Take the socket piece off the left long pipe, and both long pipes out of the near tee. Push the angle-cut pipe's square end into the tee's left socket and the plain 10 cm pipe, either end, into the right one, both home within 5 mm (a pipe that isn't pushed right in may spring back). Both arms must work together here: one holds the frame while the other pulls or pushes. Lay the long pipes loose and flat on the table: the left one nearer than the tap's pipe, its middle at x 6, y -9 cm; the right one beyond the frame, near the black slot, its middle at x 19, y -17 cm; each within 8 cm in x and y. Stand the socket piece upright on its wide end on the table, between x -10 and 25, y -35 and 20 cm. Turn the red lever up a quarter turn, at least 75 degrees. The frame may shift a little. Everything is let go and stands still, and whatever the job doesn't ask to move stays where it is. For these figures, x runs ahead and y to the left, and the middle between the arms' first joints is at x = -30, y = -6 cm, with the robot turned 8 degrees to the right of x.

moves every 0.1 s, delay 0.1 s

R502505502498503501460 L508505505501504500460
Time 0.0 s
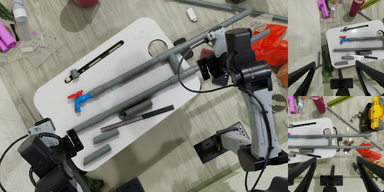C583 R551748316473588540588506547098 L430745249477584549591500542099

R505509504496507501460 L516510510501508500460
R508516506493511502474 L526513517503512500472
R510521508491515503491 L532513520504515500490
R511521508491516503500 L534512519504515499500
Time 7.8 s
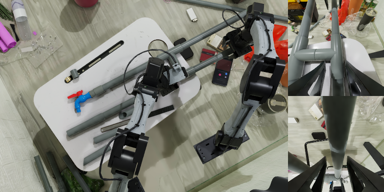C583 R583820336471595490542503409051 L530814310566567533542502409049

R500507494 L494514492497498502500
R499507494 L494514492497498502500
R500505495 L494513492497498502500
R500503497 L495510495497498502500
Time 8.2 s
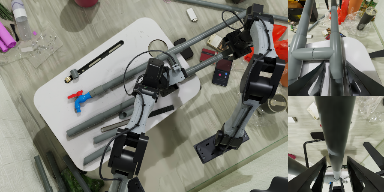C583 R583821335471595489542502409051 L529816309566568532542501409049

L497505498499498502500
L498503499
L498502499
hold
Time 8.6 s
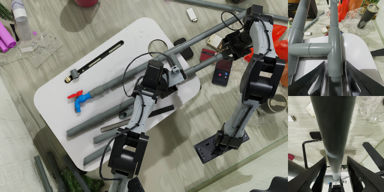C583 R583822335471595488543502410051 L528818308564570532544501410049

L501498501
L501498500
L501498500
L501498500
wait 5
R500499501500500500460 L500499500500500499460
R500499501500500500460 L500498500500500499460
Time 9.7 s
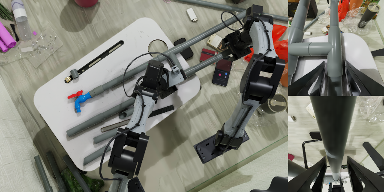C583 R583822335471595488543502410040 L528818308564570532544501410041

R500499501500500500471 L500498500500500499469
R500499500500500500475 L500498500500500499469
R500499501501500500475 L500499500500500499469
R500499501501500500475
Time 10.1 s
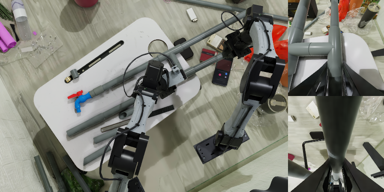C583 R583822335471595489543502410026 L528818308564570532544501410033

R506497502501501498490 L498500500499500500490
R513496504502501496490 L496501500499499501490
R520495507502501495490 L495502500
R528495510502501493490 L495503500499499501490
R534496515503501493490 L496503499
R536496518504501494490 L495502500
R528497514503500495490 L495502500
R517499511 L496501500
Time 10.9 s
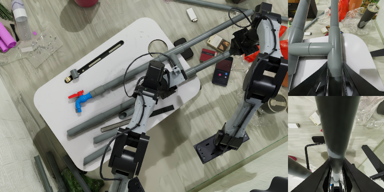C583 R591821338474596491542503409026 L529818308564570532544501410033

R512500510500498499490 L497500500499500500490
R511499509499499500490 L498500501
R509499507 L498500500
R508498507500499501490 L499499501
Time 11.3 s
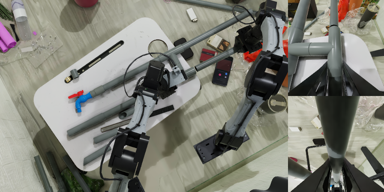C583 R595821340474596491542502409026 L529818308564570532544501410033

R507498508500498502490
R507498508500498502490 L500498501
R505499507501498503490 L499498501500500500507
R503499506501499503490
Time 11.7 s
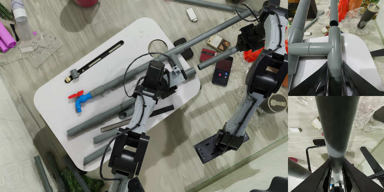C583 R597821341473596489542502409026 L529818308564570532544501410033

R501498505
R500498504
R499498504
R499498504
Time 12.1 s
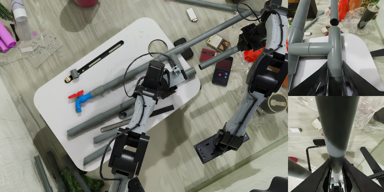C583 R598821342472595489543502410026 L529818308564570532544501410034

R499498504
R499498503 L500498501
R499499502 L500498501
L500498502
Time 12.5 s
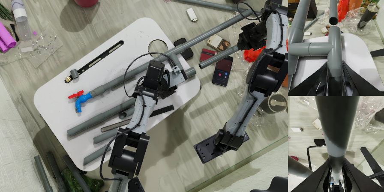C583 R598821343471595490543503410026 L529818308564570532544501410034

L500498502
L500498502
L500498502
L500498501
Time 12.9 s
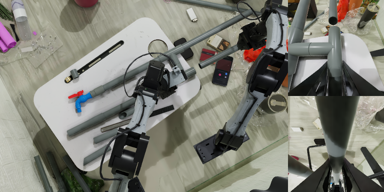C583 R598821343471595490543504410026 L529818308564570532544501410034

hold
hold
hold
R500487500502500501490 L500499501500500499520
R500475500504500502490 L500499501500500499520
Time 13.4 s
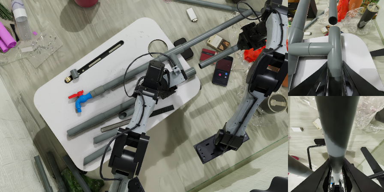C583 R598821342470595489543503410026 L529818308564570531543500410042

R498462501508500503490 L500498502501500499510
R496451504512500503490 L500498502
R494441505514499503490 L500499502
R481447504513499502490 L499489501
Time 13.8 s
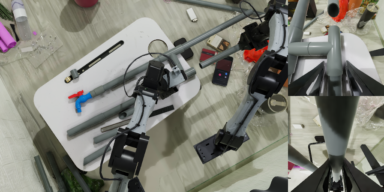C583 R597814341466594491542507410026 L529818308564570531543500410053

R469460503511499501490 L498480501
R459471499507499501490 L498472500
R450483496504499501490 L495459500503500499500
R449489496 L491453497504501499500
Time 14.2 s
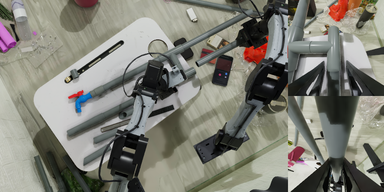C583 R587804342465594498545515412026 L528813306564571530544498410053

R450491494 L487451494504501500500
R465490495502503500490 L491464497504501500500
R466489494502503500490 L485479491504502500500
R463490495502503500490 L476492482502502501500
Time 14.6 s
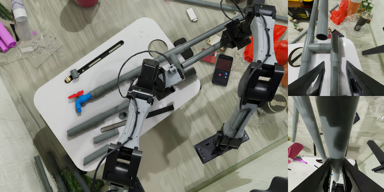C583 R576804341465594497546515413026 L524802305564570532545500411053

R457491493 L467499472500503502500
R463491494 L474504474499503502500
R464491493502502501490 L476506473499504502500
R463491494502502500490 L474509468498504502500
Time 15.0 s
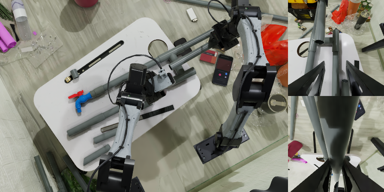C583 R564805340465594497546515413026 L514798300564570533545501411053

R457491493502502500490 L468509464498504502500
R463490493502502501490 L475507472499504501500
R465490493502503501490 L476507472500504501500
R464491493503503501490 L474509469499505501500
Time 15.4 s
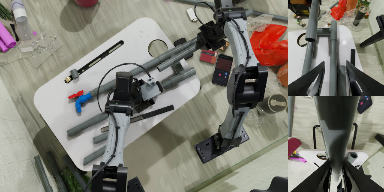C583 R552805339465594496548514413026 L504799292563570532544501410053

R458491493503503500490 L469510464498505501500
R464491491 L477508472500505501500
R465491492502503500490 L478508472500505501500
R465491493502503500490 L476508468499505501500
